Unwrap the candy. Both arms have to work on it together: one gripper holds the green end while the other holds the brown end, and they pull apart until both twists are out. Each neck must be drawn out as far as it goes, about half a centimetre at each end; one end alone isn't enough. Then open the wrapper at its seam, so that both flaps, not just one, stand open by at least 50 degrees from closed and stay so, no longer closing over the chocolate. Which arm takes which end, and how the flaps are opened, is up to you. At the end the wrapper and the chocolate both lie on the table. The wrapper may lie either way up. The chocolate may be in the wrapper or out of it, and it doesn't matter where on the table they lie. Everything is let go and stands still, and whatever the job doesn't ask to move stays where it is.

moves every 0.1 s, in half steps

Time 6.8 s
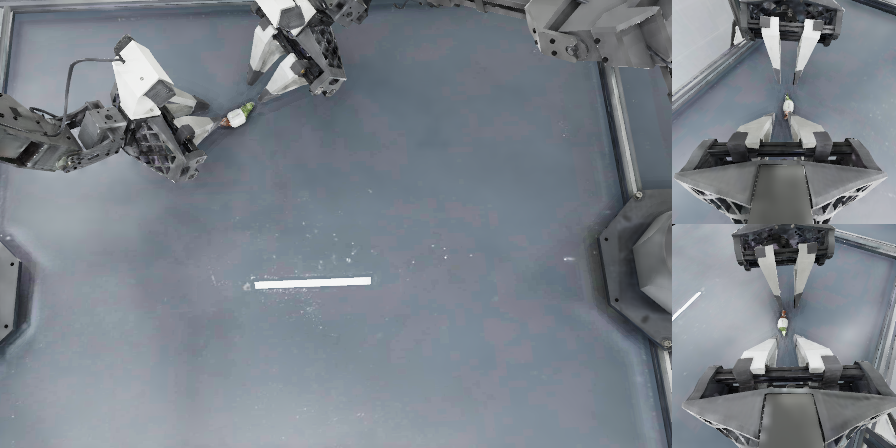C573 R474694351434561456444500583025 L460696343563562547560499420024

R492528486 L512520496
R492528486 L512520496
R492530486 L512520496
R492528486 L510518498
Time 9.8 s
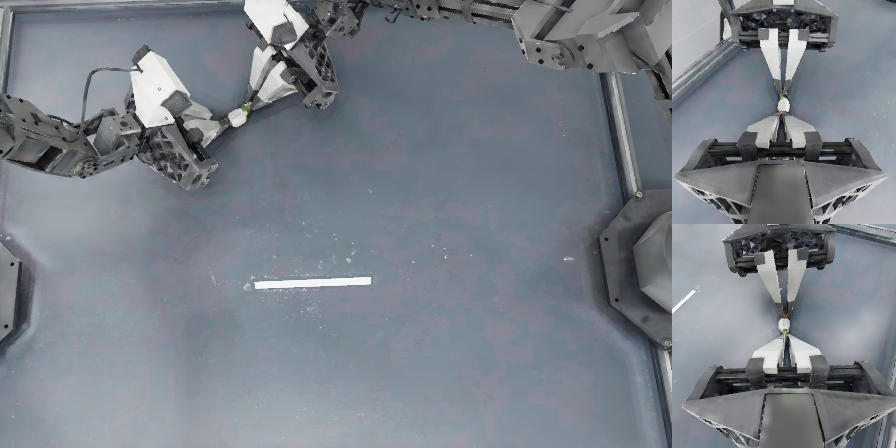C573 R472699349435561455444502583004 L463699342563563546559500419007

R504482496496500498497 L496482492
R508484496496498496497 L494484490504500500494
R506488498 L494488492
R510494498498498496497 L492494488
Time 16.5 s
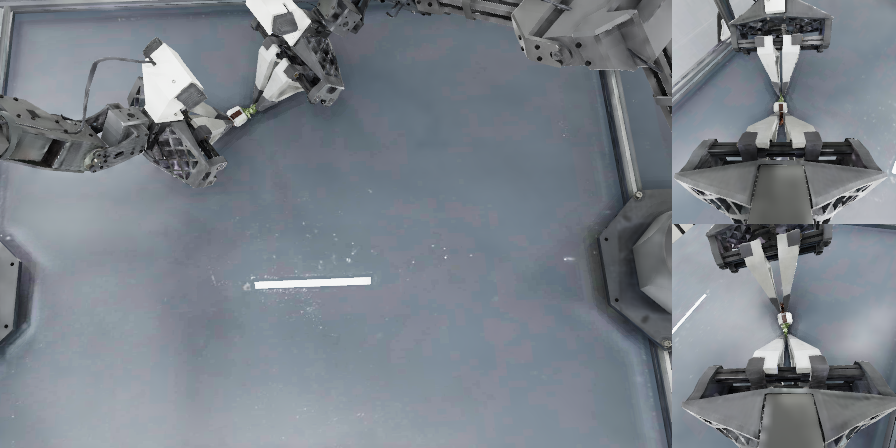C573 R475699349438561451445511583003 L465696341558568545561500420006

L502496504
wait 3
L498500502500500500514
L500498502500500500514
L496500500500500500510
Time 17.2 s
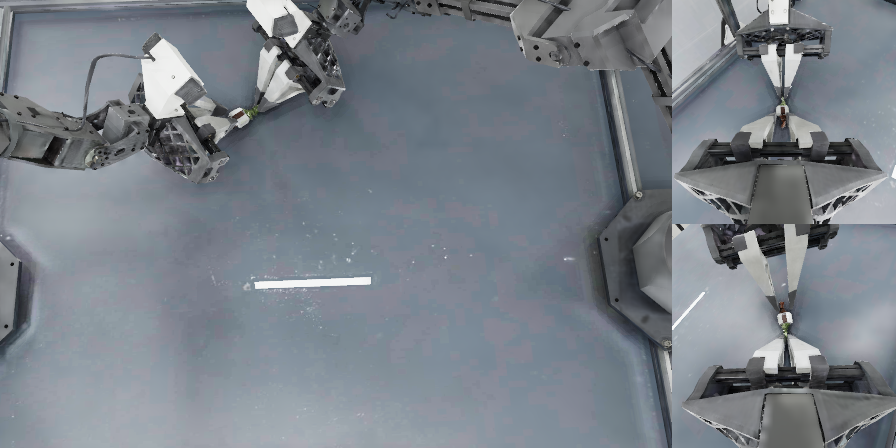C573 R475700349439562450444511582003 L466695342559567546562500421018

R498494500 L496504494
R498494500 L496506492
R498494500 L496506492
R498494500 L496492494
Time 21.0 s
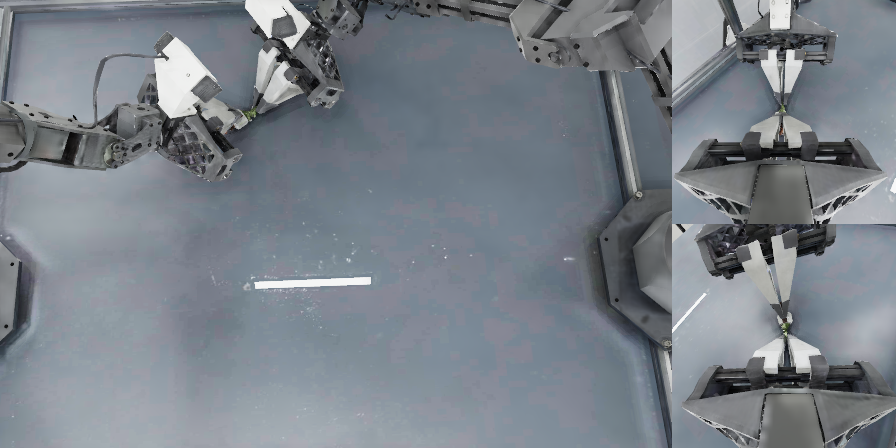C573 R475700348439561450444511582003 L469695343555567549566501424000

L498510500
L498510500
L498512500
R498498496 L496510498
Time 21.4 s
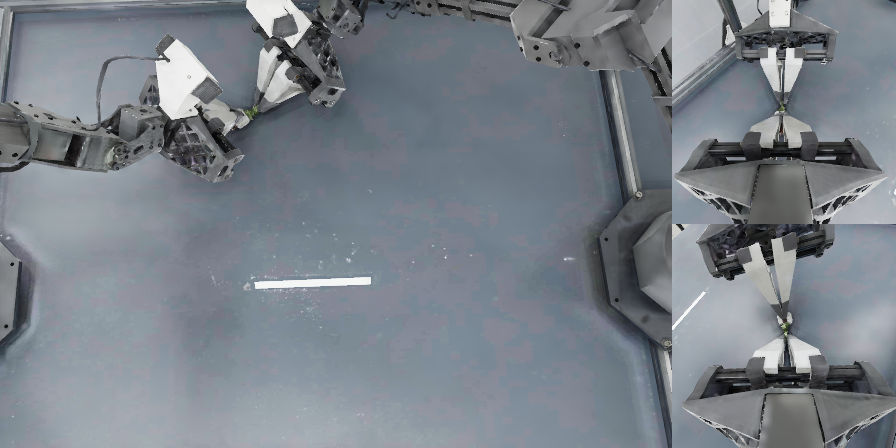C573 R475700348439562450444511582003 L469696343556567549566501424000

R496496494 L496508498
R496496498 L496508498
R498500496 L496506498
R498498496 L496506498
R498498498 L496506498
L496506496
L496506498
L496506498
L498502498
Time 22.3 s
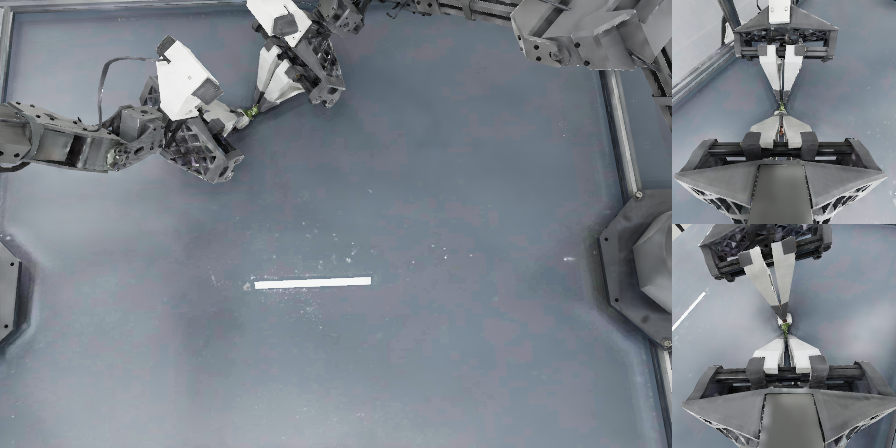C573 R475700349439561450445511582003 L469697343556567549566501425000

L498502498
L498502500
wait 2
L498502498500500500514
L496504498500500500506
L496504498500500500505
L496504498
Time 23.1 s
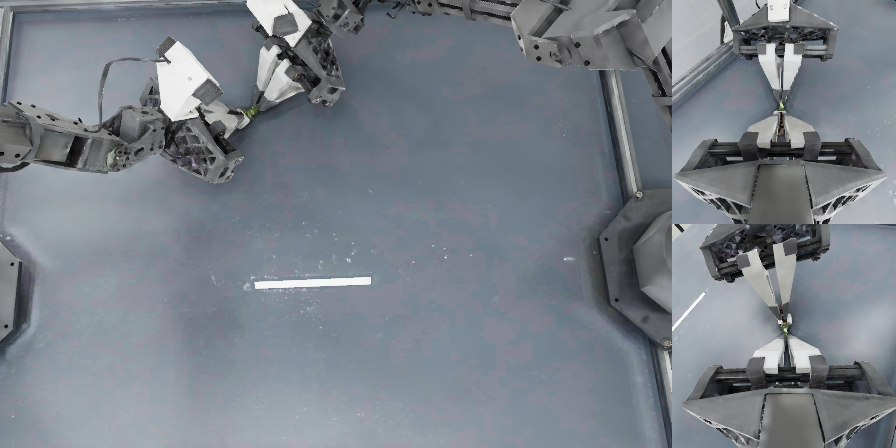C573 R475700349438561450445511583003 L469697343556567549565501424005

L494506498498500500506
L494506498498500500505
L494504500
L492504500
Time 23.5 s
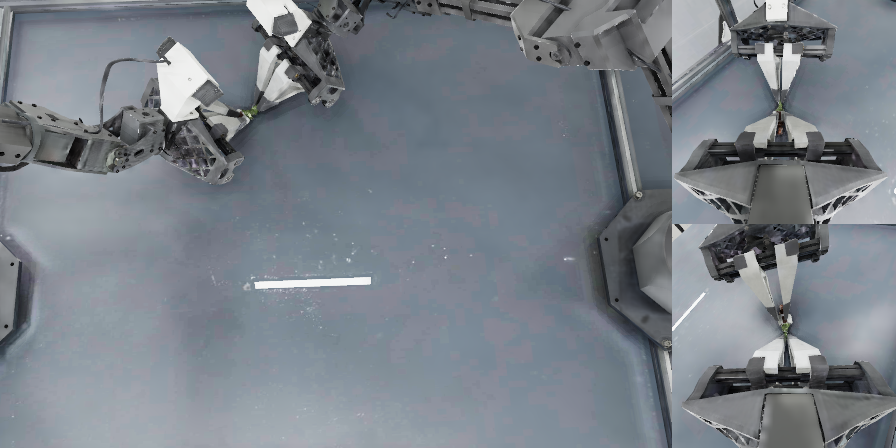C573 R475700349438561450445511583003 L469697342557567548565500424010

L494504500
L494504500
L494504500
L496502500
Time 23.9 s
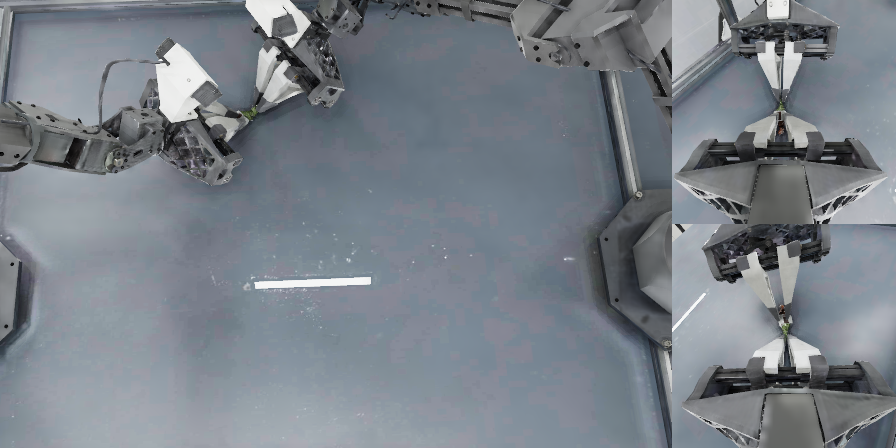C573 R475700348439561450444511582003 L469697342556567548565500424010

hold
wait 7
L502498498
L504498494
L508498490
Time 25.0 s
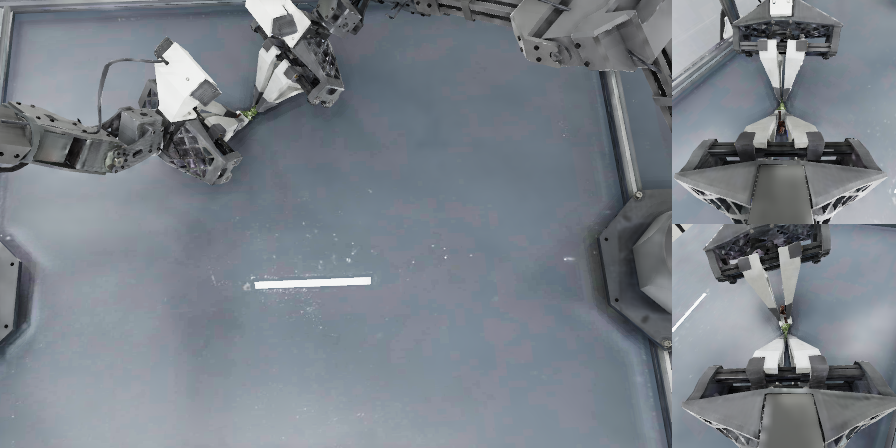C573 R475699348438561450444511582003 L468698342555568548566499425011

L512498488
L514498486
L518498484
R500502502 L516498486
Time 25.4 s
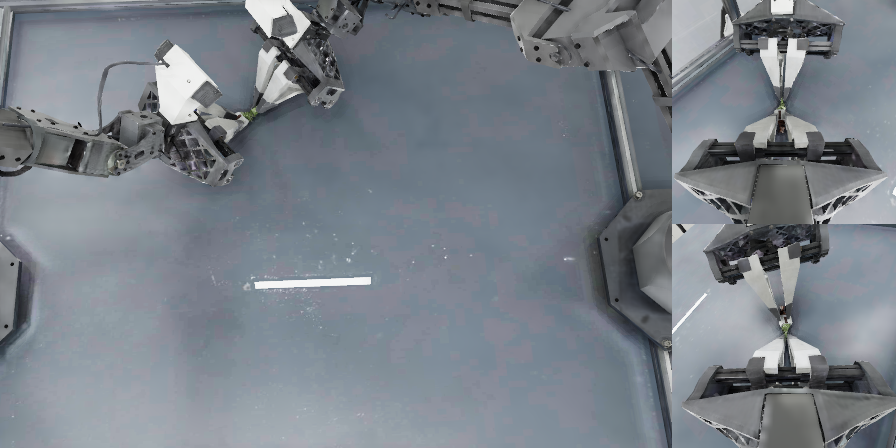C573 R475699348439561450444511582003 L468698342554568549567499426011

R500502504 L516496488504506500500
L516496490504506500500
R500502504 L516496490502506500500
L514496490502506500500
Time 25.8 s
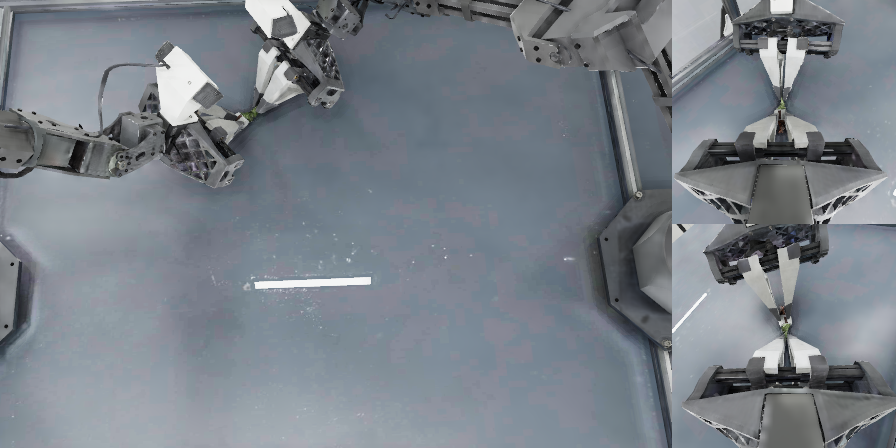C573 R475699348439561450444511582003 L468698342554568549568500426011

L516496490502506500500
L516494490502506500500
L514494492
L512494494
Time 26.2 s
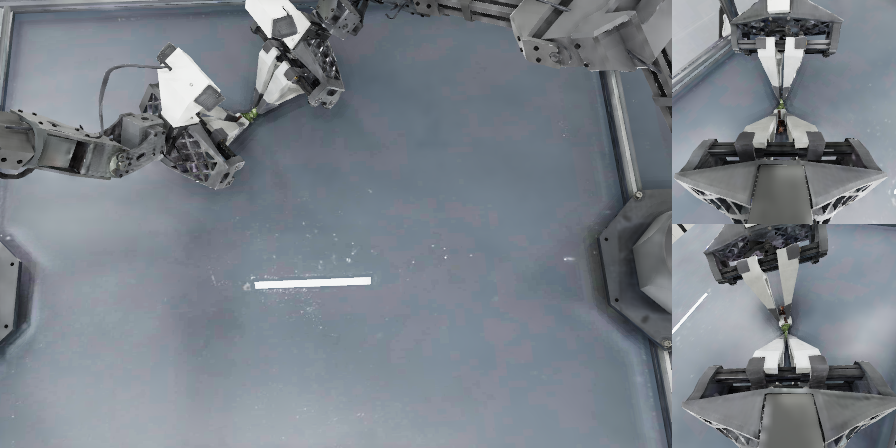C573 R475699348439561450444511582003 L468698341554568549567500426011

L512494494
L512496494
L512496494
L508492498
L504490502
L502490504
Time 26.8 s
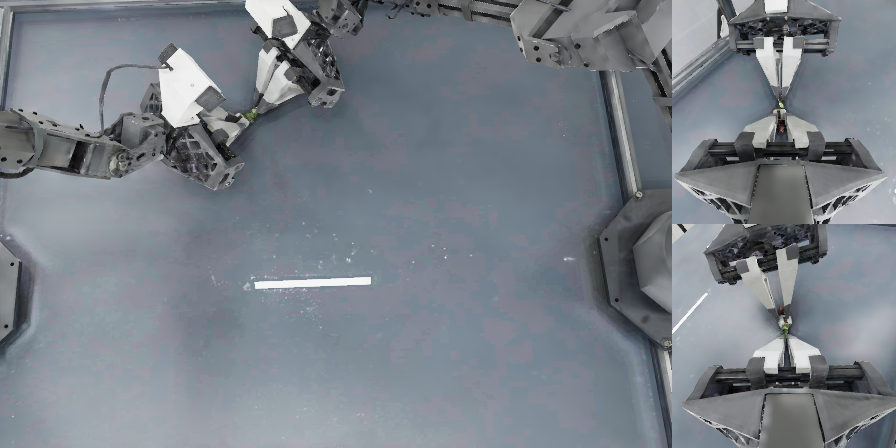C573 R475699348439561450444511582003 L468698341555568548566501425012

L502484504
L502480504
L506480504500498496506
L510482504502498496506
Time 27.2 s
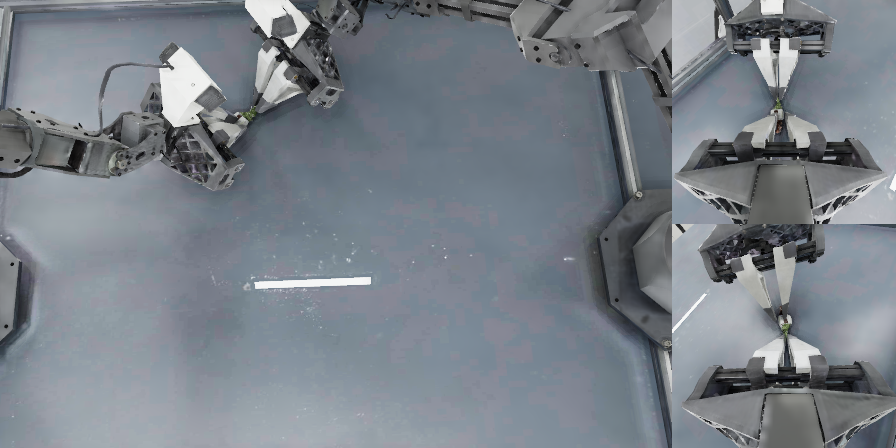C573 R475699348438561450444511582003 L469697340555569547565500424015

L506486506
L502486510
L500486512
L498488514
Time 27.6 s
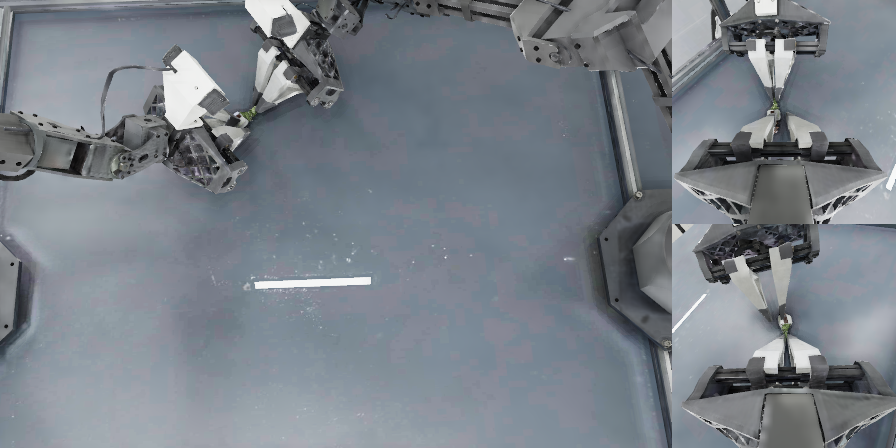C573 R475699348438561450444511582003 L470697339555569547565500424017

L498488514
L498488514
L498490512
L498490510
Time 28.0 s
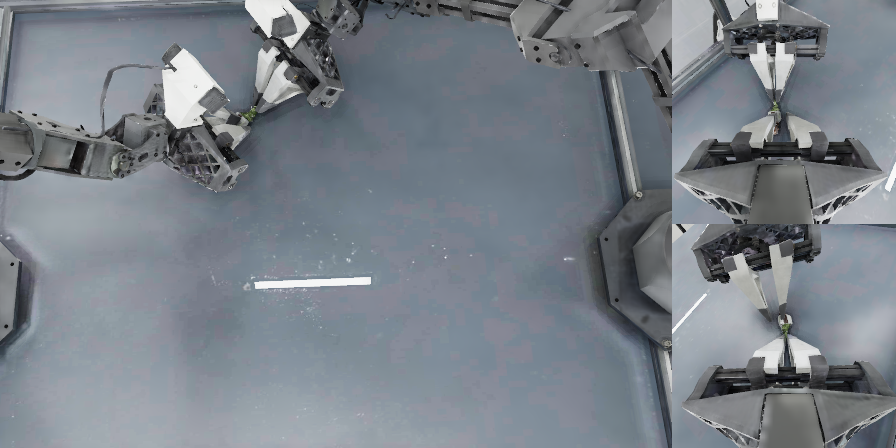C573 R475699348439561450444511582003 L470696340556568548565500424017

L496494508
L496498506
L498498504
hold
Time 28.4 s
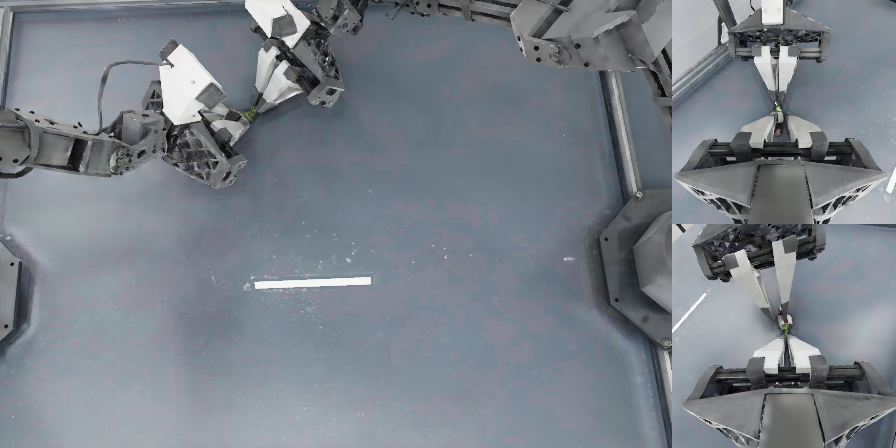C573 R475699348439561450444511582003 L470696341556568548565500424017

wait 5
L500506498
L500510498
L500512498
L498516500
L498520498
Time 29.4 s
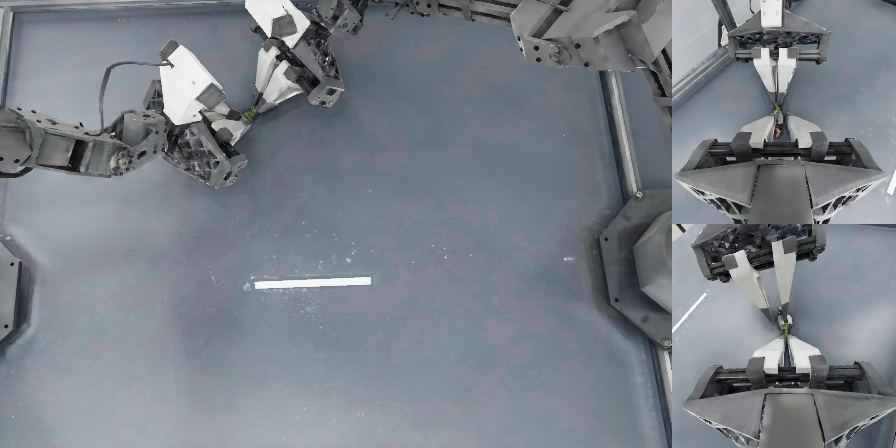C573 R475699348439561450444511582003 L470696341556567549565501424017

L498518498
L498514498
L496512498
L496512498
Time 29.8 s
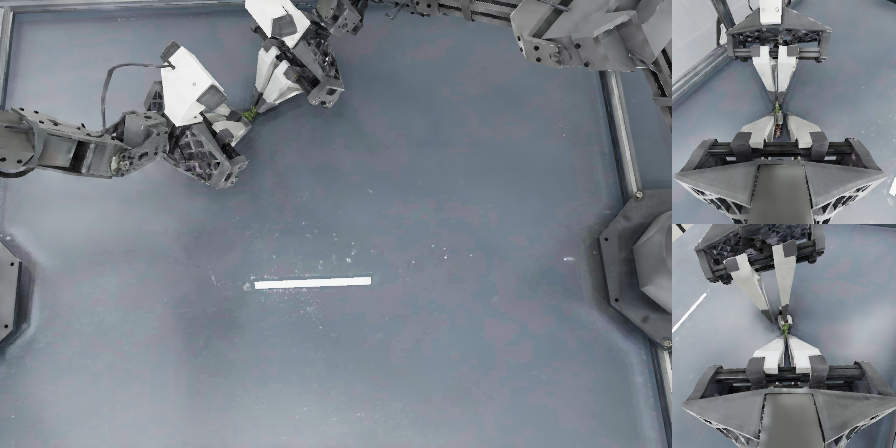C573 R475699348439561450444511582003 L470696341556567549565501424017

L496512498
L496510498
L498506498
L498506498
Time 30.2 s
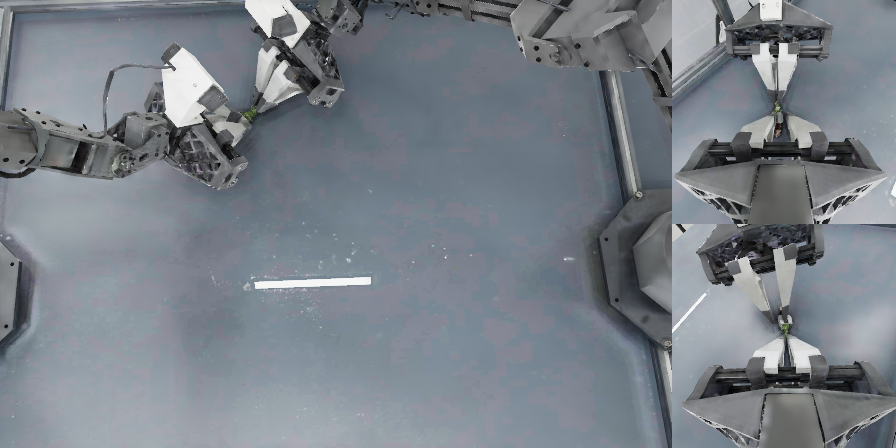C573 R475699348439561450444511582003 L470697341556567549565501424017

L498506498
L498506498
L498502498
L498502498
hold
L498504498
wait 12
L500498498
L500496498
L504496494
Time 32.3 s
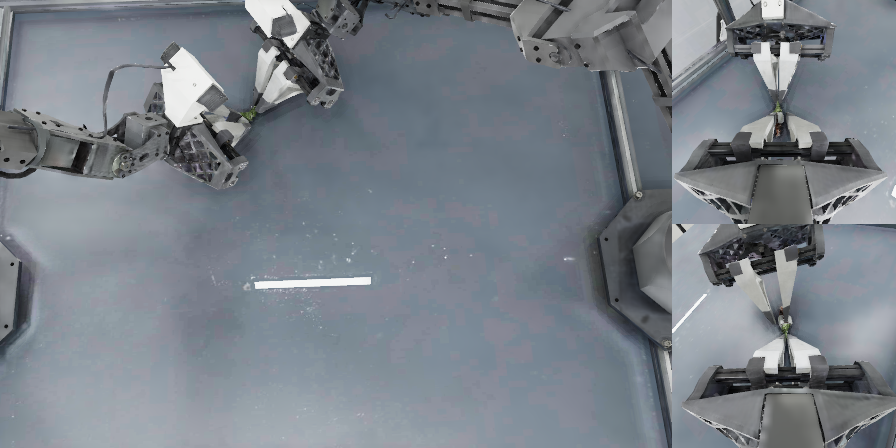C573 R475699348439561450444511582003 L470697341555567549566500425017

L508496490
L510498488
L514496484
L516494486
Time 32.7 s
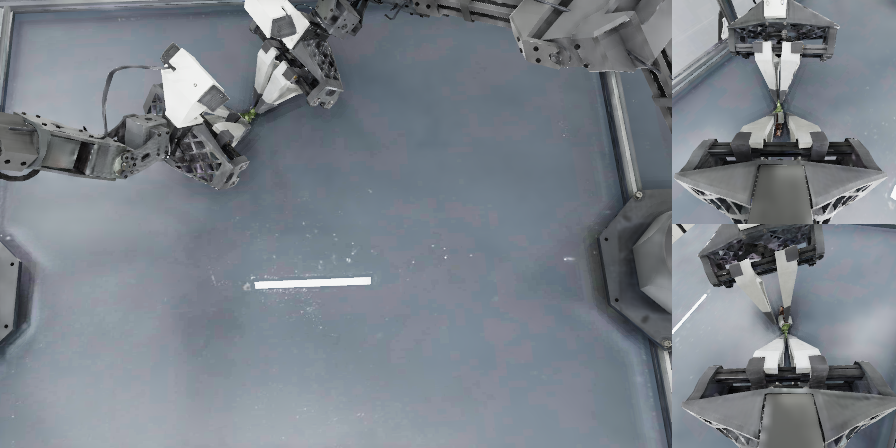C573 R474699348439561450444511582003 L470697341554568550567500426018

L514496486
L514496488502506500500
L514496488502506500500
L514496486500506500500
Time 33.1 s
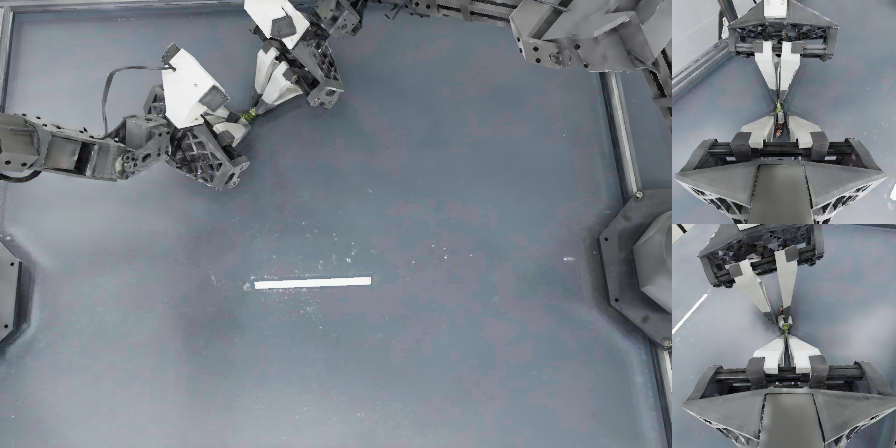C573 R474699347439561450444511582003 L470697341554568550568500426018

L514496488500506500500
L512496488
L512496490
L510496490
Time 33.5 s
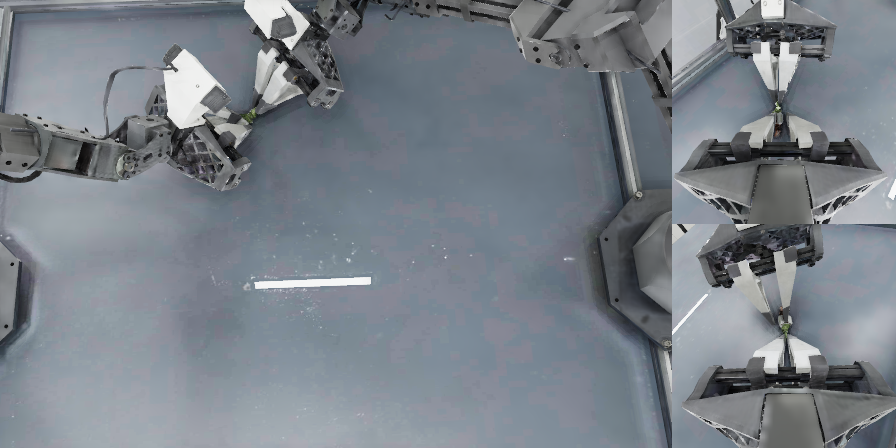C573 R475699347439561450444511582003 L471697340554568549567500426018

L508496492
L506496494
L506498494
L504498496
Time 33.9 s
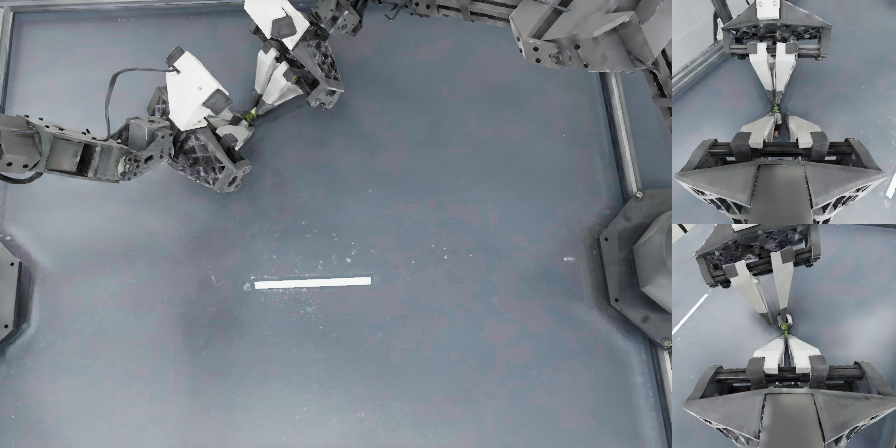C573 R475699347439561449444511582003 L471697340555568549566500425018

L504498496
hold
hold
L498500504
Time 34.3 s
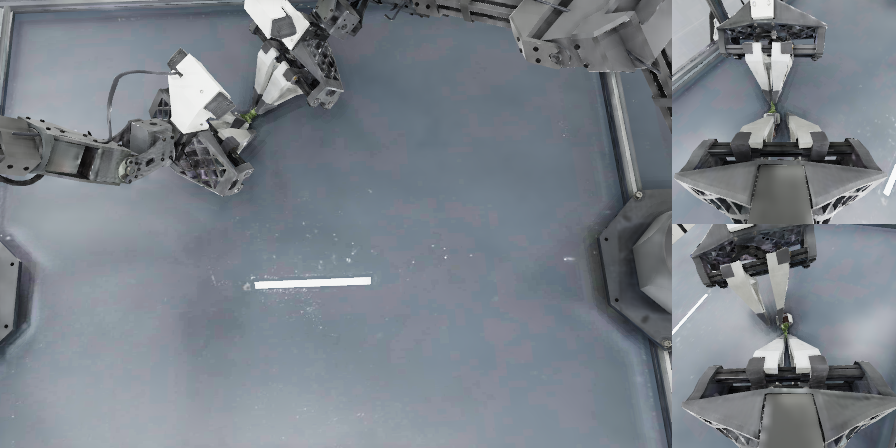C573 R474699347439561450444511582003 L472697339555568548565500424018

L498498504
L498500504
L498500504
L496500504
L500498502
L502500500
L504500498
L506500496
L506502494
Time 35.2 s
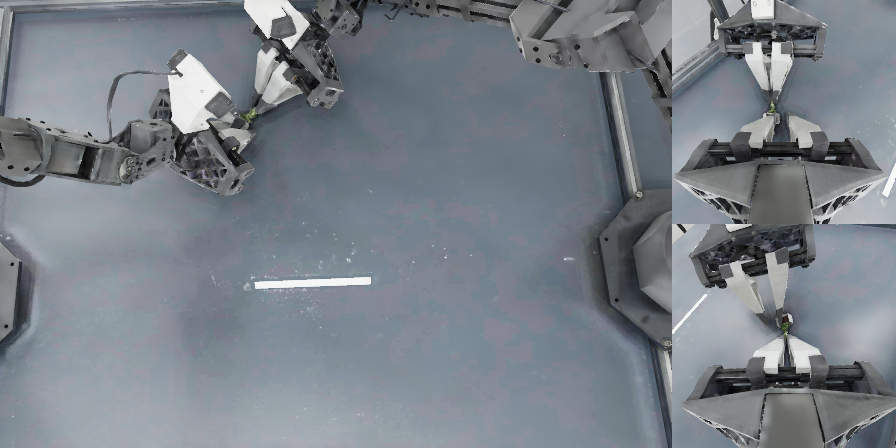C573 R474699347439561450444511582003 L472697339555568549566500425018

L506502494
L504502496
L504500496
L504500496
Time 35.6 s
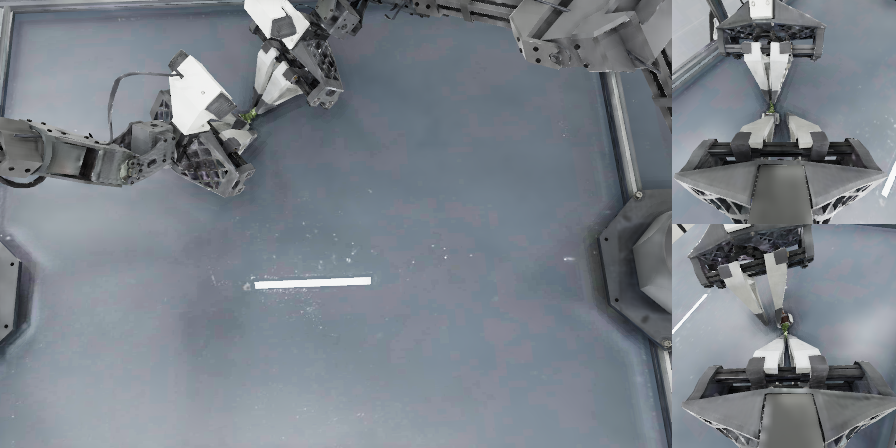C573 R474699347439561450444511582003 L472697338555568549566500425018

hold
hold
hold
hold
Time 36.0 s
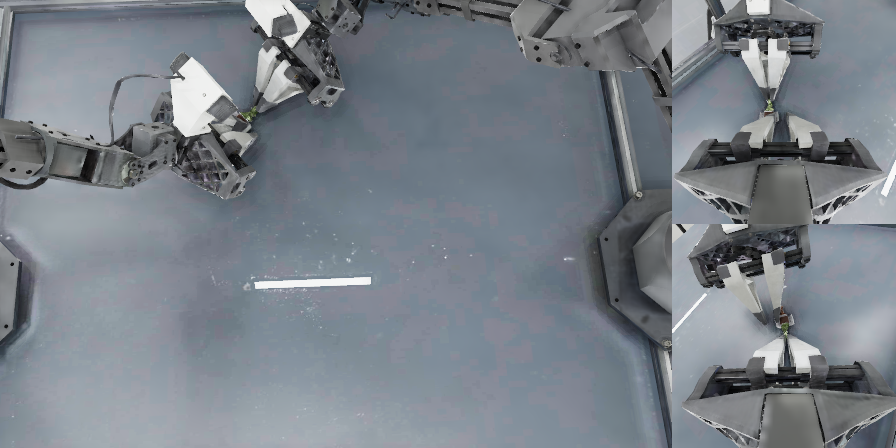C573 R475699349438561450444511582003 L472698338555568548566500425018

hold
R494500486 L500498506
R492500480 L500496508
R494498482 L498498506
